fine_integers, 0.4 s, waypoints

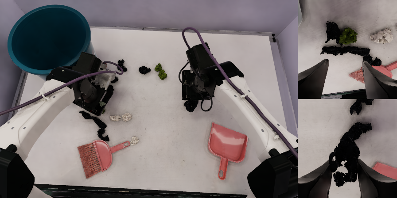R 401 -150 97, 29 2 -96, 5 -100 -1, 39. L 345 216 75, 13 -3 -99, -41 -91 -3, 60. Camera 147 2 763, 34 1 -94, 4 -100 1
40060,-15012,9702,-30910,-797,-4661,3944,34524,21644,7495,30598,-6661,2173,5988

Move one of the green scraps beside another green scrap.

38560,-3635,9989,-31023,-441,-4885,3552,34568,21583,7304,30648,-6674,2129,6014
